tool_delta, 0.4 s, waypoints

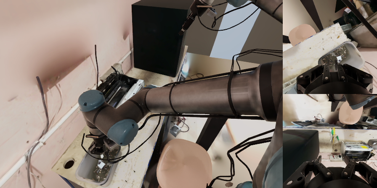R 222 285 842, -43 89 16, -35 0 -94, 87. L -146 609 310, 1 100 0, -74 0 -67, 23. Camera 711, 0 67 75, 100 0 0

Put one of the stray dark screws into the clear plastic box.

L545457489500500441499
